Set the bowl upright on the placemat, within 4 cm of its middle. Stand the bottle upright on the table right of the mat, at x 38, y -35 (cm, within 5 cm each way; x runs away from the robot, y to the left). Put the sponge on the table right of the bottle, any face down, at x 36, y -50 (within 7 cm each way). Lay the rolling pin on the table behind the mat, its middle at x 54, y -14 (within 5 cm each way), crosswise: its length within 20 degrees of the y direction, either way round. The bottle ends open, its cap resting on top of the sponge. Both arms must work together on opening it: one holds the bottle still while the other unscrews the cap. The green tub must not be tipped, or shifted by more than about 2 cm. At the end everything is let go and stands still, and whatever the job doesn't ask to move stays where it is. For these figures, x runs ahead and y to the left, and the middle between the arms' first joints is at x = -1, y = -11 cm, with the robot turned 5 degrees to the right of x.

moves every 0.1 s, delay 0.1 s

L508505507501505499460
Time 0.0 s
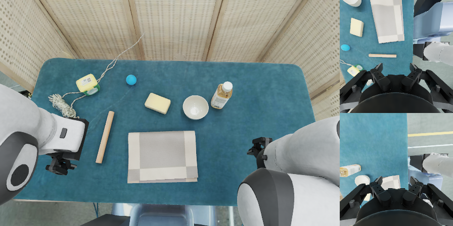C569 R557639261497600496489496401085e547552145 L432640274501600497491497400085e422551159

L517510513502509498460
L527516521503514497461
L535522525502517496470
L538526527502519496479
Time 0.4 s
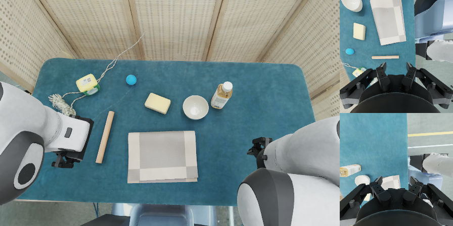C569 R557639261497600496489496401085e547552145 L437642279502600501481501402054e421550163

L539528528501520495488
L539527530501520495500
L538525531502520495500
L538524532502520495500
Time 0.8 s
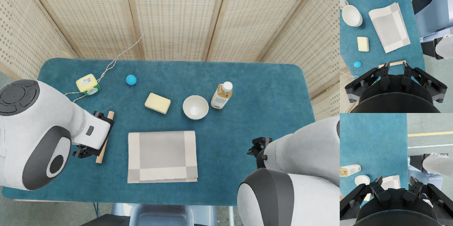C569 R557639261497600496489496401085e547552145 L447649286506600503462505408042e421546173

L538524532502520495500
L537525531502520495500
L537525532502520495500
L537525532502519495500
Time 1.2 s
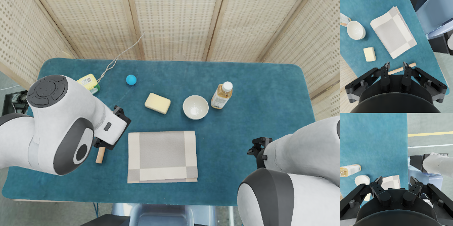C569 R557639261497600496489496401085e547552145 L458655294511599505445510417042e423544186

L537526532502519495500
L537526533502519496500
L537526533502520496500
L537527533502520496500
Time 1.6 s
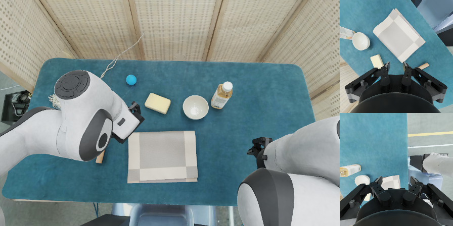C569 R557639261497600496489496401085e547552145 L469661301516599506431515430042e427544198

L537527534502520496500
L537527534502520496500
L537527534503519496500
L537527534503519496500
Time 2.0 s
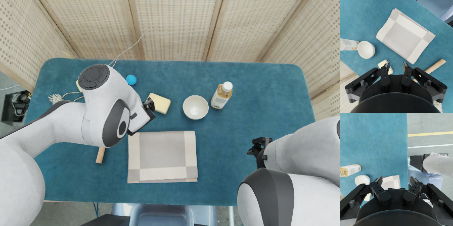C569 R557639261497600496489496401085e547552145 L479667309520598505419520445042e432546211

L538528534503519496500
L539528534503520495500
L540528534503520495500
L540528534504520495500
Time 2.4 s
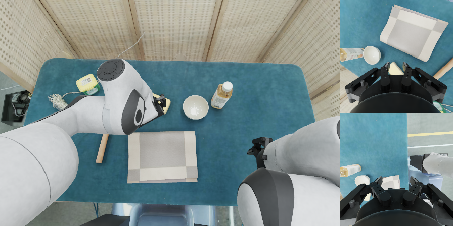C569 R557639261497600496489496401085e547552145 L489673317525597504411525463042e438550222

L540528534504520496500
L539529534504519495500
L538528534503519495500
L528523527502513496500
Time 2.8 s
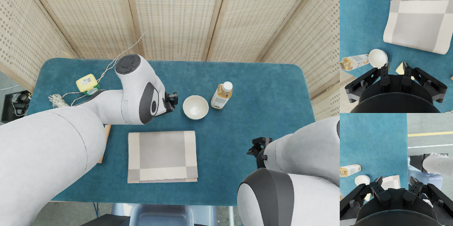C569 R557639261497600496489496401085e547552145 L500679325529596502406529482042e443556232

L524522525502512496500
L522520521501511496500
L521519519501510496500
L518517516501508497500
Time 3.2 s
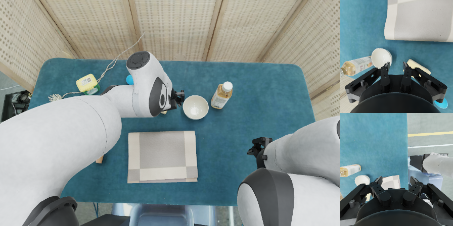C569 R557639261497600496489496401085e547552145 L506684330531595501405531493042e446561239

L515517512500507497500
L512516509500505497500
L510515508500504497500
L508515507500503498500
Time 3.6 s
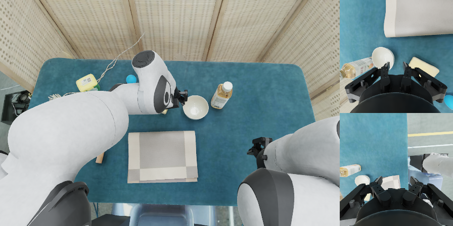C569 R557639261497600496489496401085e547552145 L509687333532595500405532499042e448564243

L508514507500503498500
L508514506500503498500
L508514506500503498500
L507512505
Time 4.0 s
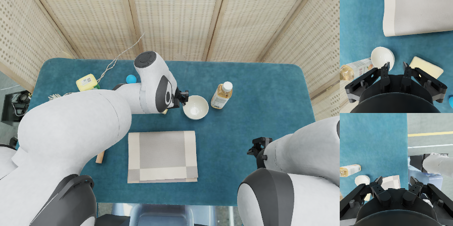C569 R557639261497600496489496401085e547552145 L510690333533595500405533501042e448566245

L505509505
L504507504
L504505504
L503505503
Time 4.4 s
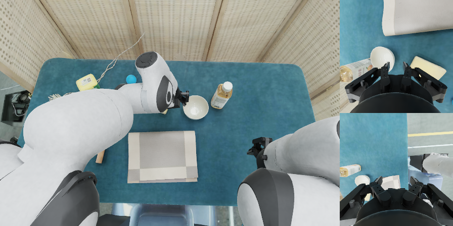C569 R557639261497600496489496401085e547552145 L510691334533595499405533502042e449567246

L504505503
L503505502
L502504502
L502503501
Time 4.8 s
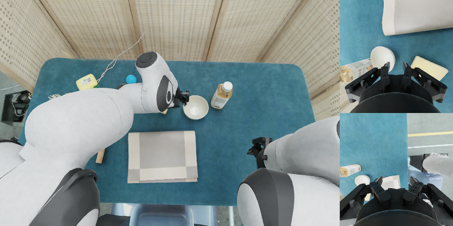C569 R557639261497600496489496401085e547552145 L511692334534594499406534502042e449568247

L501501501
hold
hold
hold
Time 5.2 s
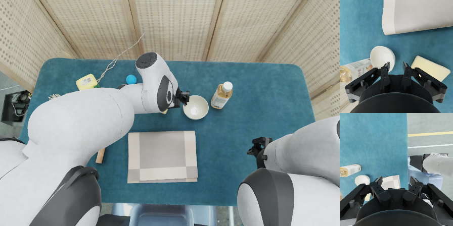C569 R557639261497600496489496401085e547552145 L511692335534594499406534502042e449569248

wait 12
L506509499
L513518499
L517530499
L519539500
L517537502
L515530505
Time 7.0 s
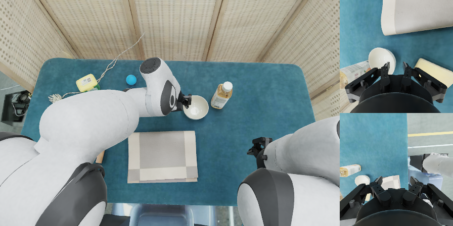C569 R557639261497600496489496401085e547552145 L515700333534594499406534503042e451572250

L512520507
L510513507
L508507507
L507506506
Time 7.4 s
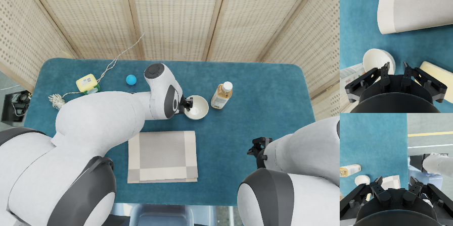C569 R557639261497600496489496401085e547552145 L516705333534594499406534503042e452575252

L507505505500499500460
L506505504500499500460
L506505504500499500461
L506505503500499500470
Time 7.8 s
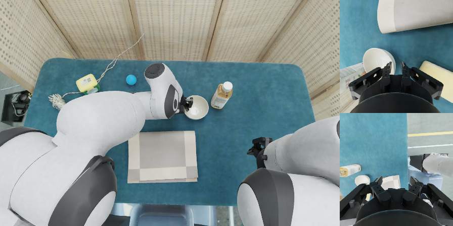C569 R557639261497600496489496401085e547552145 L516705334534594499406534503020e452576253

L505504503500499500480
L504503503500499500489
L501504501500499500494
L499503501500499500494
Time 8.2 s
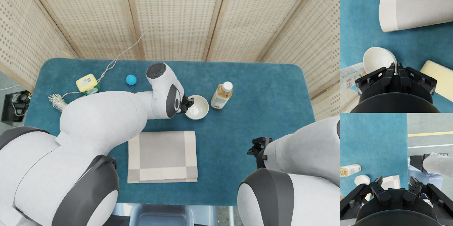C569 R557639261497600496489496401085e547552145 L518705334535594499406535502006e453577253

L499503500500500500494
L499503500
L499503500
L499503500
L499503500
L499494500
L499485500
L499473500
L498461499
L498452498
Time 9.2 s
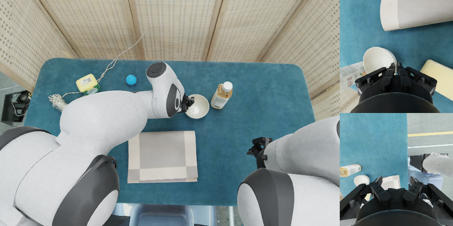C569 R557639261497600496489496401085e547552145 L519703336535594500406535502006e453576252

L496446494
L494456492
L492468491498501502494
L490481490498501503494
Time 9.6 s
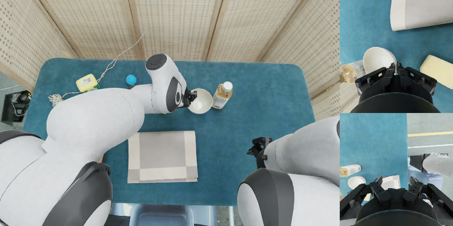C569 R557639261497600496489496401085e547552145 L521692337537593501407537501006e452572250

L489489489498502503494
L489491489498502503494
L490491490499502503494
L491490491499501503494
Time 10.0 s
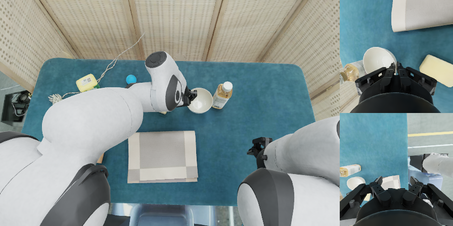C569 R557639261497600496489496401085e547552145 L520692336536593500407536501006e451571249

L493490493
L496492495
L498496497
hold
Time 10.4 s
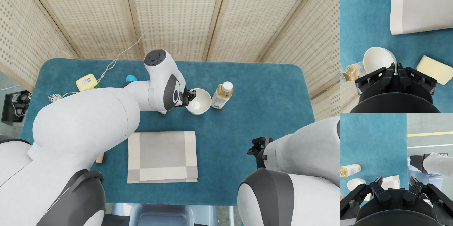C569 R557639261497600496489496401085e547552145 L518689334534594499406534502006e450569247

L501503500
L501504502
L502503503
L502502503
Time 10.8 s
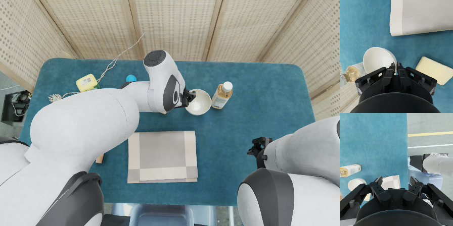C569 R557639261497600496489496401085e547552145 L517689334534594499406534502006e450568246

L502502503
L502502503
L502502504
L502502504
L502502504
L502502504
L502501504
L502501503
L501500502
hold
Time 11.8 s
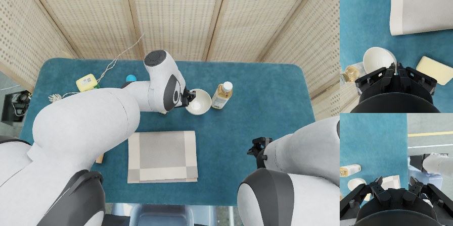C569 R557639261497600496489496401085e547552146 L518690334534594499406534502006e450569247

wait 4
R493505508 L494498490
R486510515500501500500 L488495480
R478517525500502500500 L481492468
R470521531500504500500 L474488457
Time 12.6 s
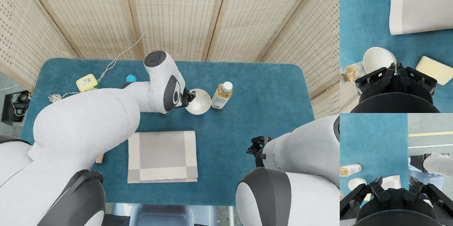C569 R555640263498600497489497401085e547550149 L517690333533594499406533501006e450568245

R466524535500504500500 L471484450
R465524536499504500500 L469481447
R465524537499504501500 L467481445
R465524537499505501500 L466483445
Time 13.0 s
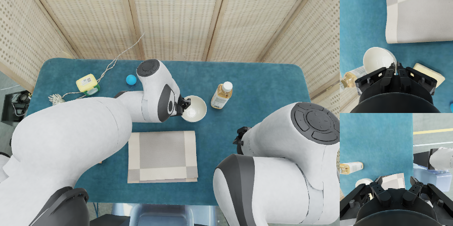C569 R547647272499600498486498401085e547547159 L510688323533595499405533500006e447561239

R466524538499505501500 L466486444
R466524537499505501500 L466488445
R465524537500505501500 L466491445
R465524537500505501500 L467492446
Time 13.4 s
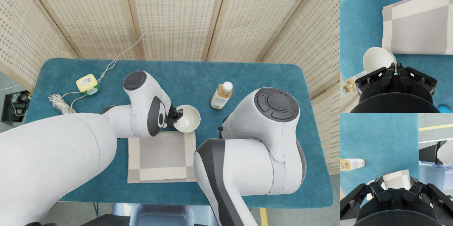C569 R539653282500600498483498402085e547544173 L502686311533594499406533500006e442555231

R464524537500505501500 L467495446
R465524537499505501500 L467497447
R465524537499504501500 L467499447
R466525537499504501500 L466501448
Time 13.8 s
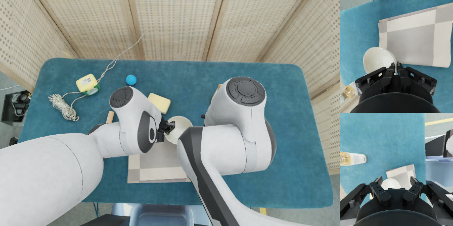C569 R530659291499600498479498402085e546544186 L495687298533594498406533500006e439550222

R467525538500504500500 L467503449
R468526538500504500500 L467505450
R469526538500504499500 L468510452
R469526538500504499500 L469514454
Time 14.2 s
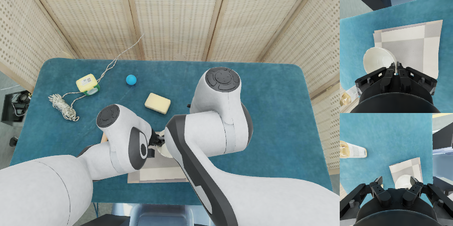C569 R521665301498600498476498403085e545546200 L487690286534594498406534500006e438548216

R469526539500504498500 L475522463
R469526539501504499500 L481529472
R468526539501504499500 L488527482
R468526539501504499500 L493524489
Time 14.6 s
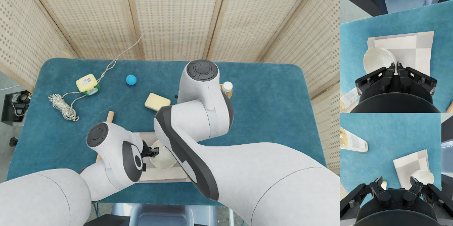C569 R513672310498600498472498404085e543550212 L481697278534594499406534500006e438548216

R468526539500503499500 L496519493
R468526539501503499500 L498514496
R468527540501504498500 L498508499501501498536e486504517
R469527540501504498500 L498505500501501498536e485503514
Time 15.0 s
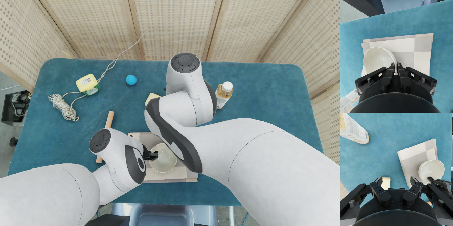C569 R504678320498600499469498405085e541557224 L481701277533595499405533501008e438549220

R469527540501504498500 L494495499501501498534
R471527540500504498500 L490486498500502499525
R472527539500504498500 L486476497500502500517
R473527538500504498500 L484467495500502500508
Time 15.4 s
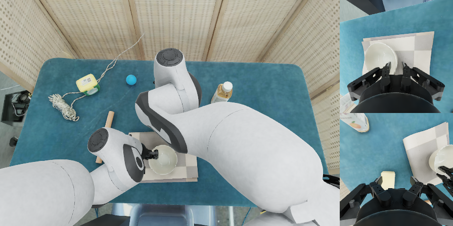C569 R495684330497600500466499406085e538564234 L480699278534594499406534501042e436549219

R482521529499503497500 L485470492
R484520525499503497500 L483471488
R487518522499502497500 L482474486
R488517521499502497500 L481477485
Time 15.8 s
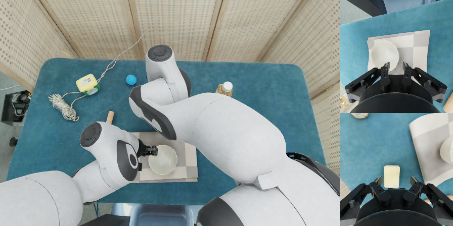C569 R489690337497600500464499407085e534572241 L479691280535594500407535502042e436546210

R490515517499502497500 L482481486
R493515514500502497500 L482483487
R496515511500502497500 L483486487
R498514508500501497500 L484487488
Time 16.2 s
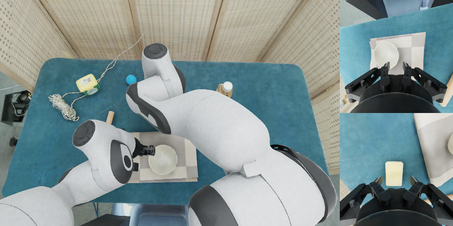C569 R486694341497600500463499407085e532577244 L477686279535594501406535503042e436545202

R499513507500501497500 L485489488
R499512506500501497500 L486489488
R499512506500501497500 L486490488
R498512506500501497500 L486490488
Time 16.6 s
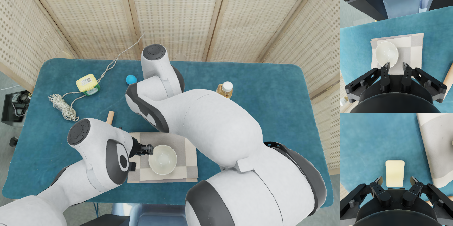C569 R485696342497600500463499407085e531580246 L476683279535594501406535503042e436545198

R499509505500501497500 L487493488e497499479
R500507505500501497500 L488496488e497499483
R501505504500501497500 L490498487
R502504503500501497500 L493500486
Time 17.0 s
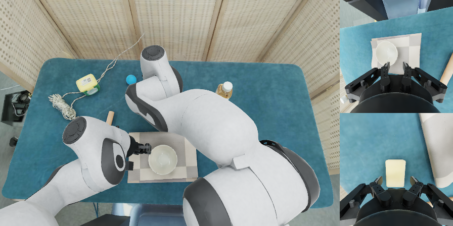C569 R484698343497600500462499407085e531581247 L474681280535594501406535502042e436544196

R502503502500501497500 L494500486
R502503501500501497500 L494500487
R501503501 L494499489
R501502500 L496498493
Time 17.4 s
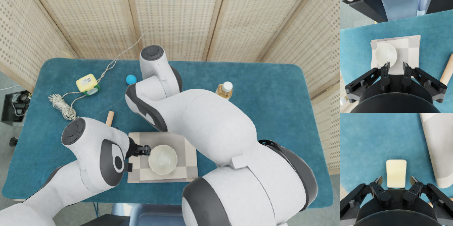C569 R485699343499600500462500408085e530582247 L473681277534594499406534502042e436544194

L498498496
hold
hold
hold
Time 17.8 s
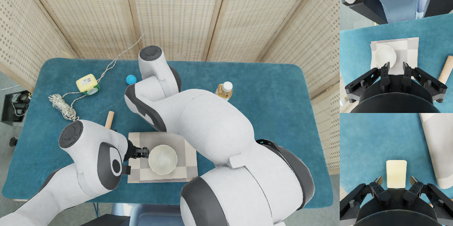C569 R485699344500600500462500408085e530582247 L472681276534594499406534502042e436544192

L501502501
L501502501
L501502501
L501502501
L501502501
L501502501
L501502501
L501501502
L501501502
L501500502
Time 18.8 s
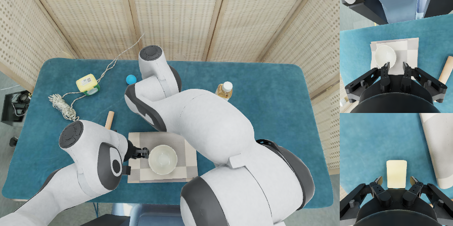C569 R485699344500600500461500408085e530582247 L473681276534594499406534502042e436544192

L501500503
L501499503
L500499503
L500499502
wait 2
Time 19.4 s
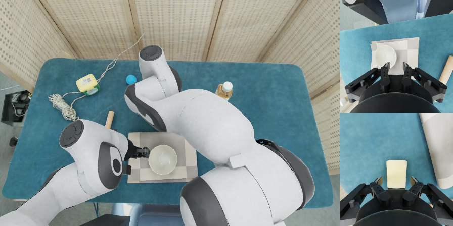C569 R485699344500600500461500408085e530583248 L473681276534594499406534502042e436544193

hold
R500508499
R500515500
R500523500
R499529501
R499528503
R498524506
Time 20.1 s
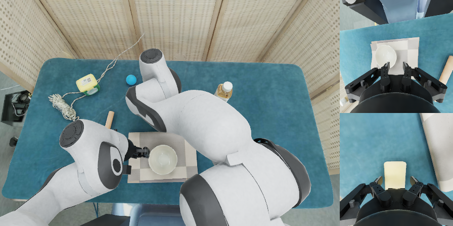C569 R485705342501600498462498408085e530584249 L473681276534594499406534502042e436544193

R498518507
R498513509
R498508509503500500500
R498506510503500500500
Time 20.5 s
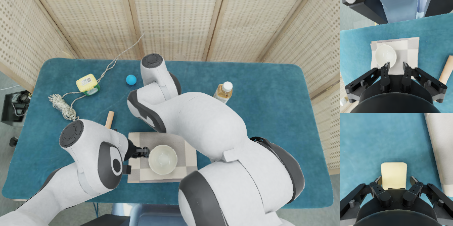C569 R485709341500600497462497408085e529586250 L473681277534594499406534502042e436544193

R498505510503501500481
R498505510503501501481
R498505510503501501485
R497505509503501501493
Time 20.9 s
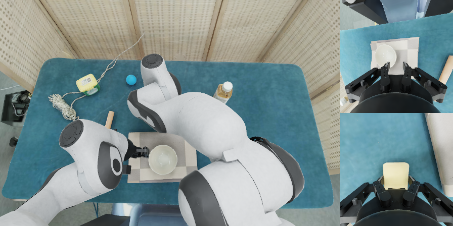C569 R485709342500600498462498408066e529587250 L473681277534594499406534502042e436544193

R498505508
R498504505
R498502503
hold
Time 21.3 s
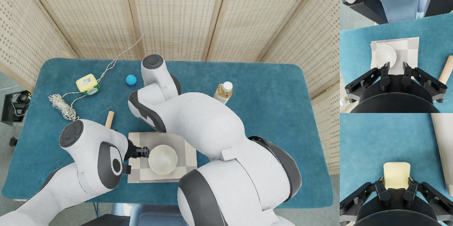C569 R485710343500600500461500408066e529588250 L473681277534594499406534502042e436544193

hold
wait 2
R501491499
R501483499
R501472499
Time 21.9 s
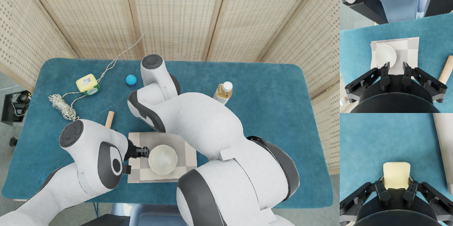C569 R484710344499600501461500408066e529588250 L473681277534594499406534502042e436544193

R502463497
R503457494
R503455491497499499500
R503466488497499499500
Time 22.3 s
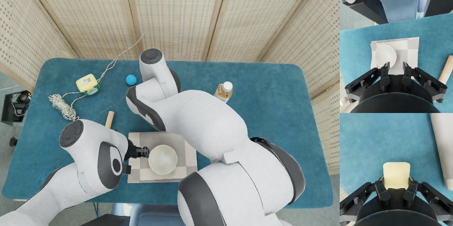C569 R484701347500600503461503408066e529585249 L473681277534594499406534502042e436544193

R502478487496499499500
R502489486496499500500
R502495485496500500500
R502497486496500500500
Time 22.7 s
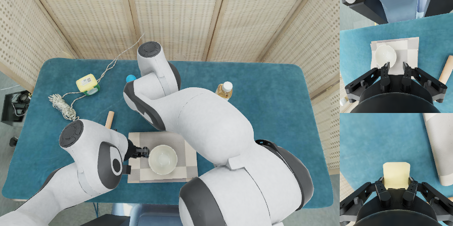C569 R484696347500600503461503408066e529582247 L473681277534594499406534502042e436544193

R502496486496500500500
R501496488497500501500
R500495490
R500495493
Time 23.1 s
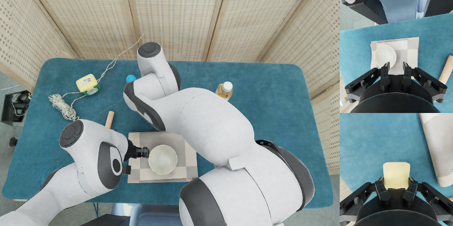C569 R485696345501600501461501408066e530581247 L473681276534594499406534502042e436544193

R500496496
R501498499
hold
R501502501
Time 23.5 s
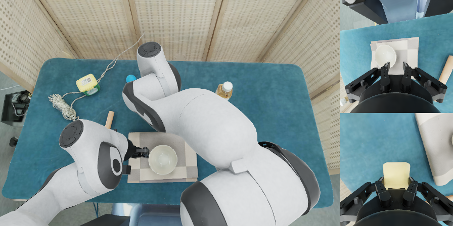C569 R485694343500600500460500408066e530580246 L473681276534594499406534502042e436544193

R501502502
R499502502
R498501502
R498501502
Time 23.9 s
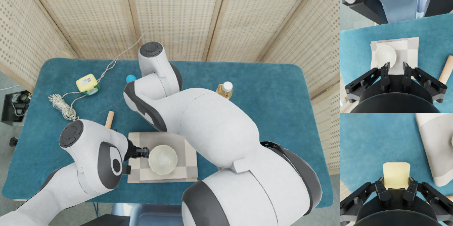C569 R485695343500600500461500408066e530580246 L473681276534594499406534502042e436544193

R498501502
R499501502
R499501503
R499501503
R499501503
R499501503
R499501503
R499501503
R509500497
R519499491
R531498483
